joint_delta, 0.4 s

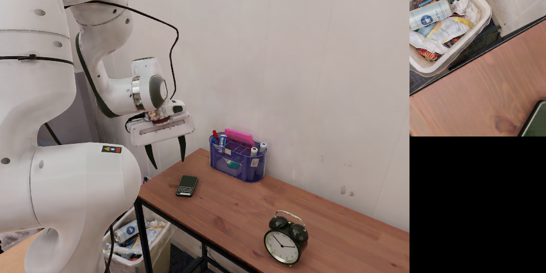R joints 52 21 -21 -131 -6 150 24, 456 245 98, 3 -10 -99, 84 -53 8, 84. Camera -120 -385 653, 68 56 -48, 62 -78 -3

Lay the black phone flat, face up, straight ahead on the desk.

R355418559412542525645501
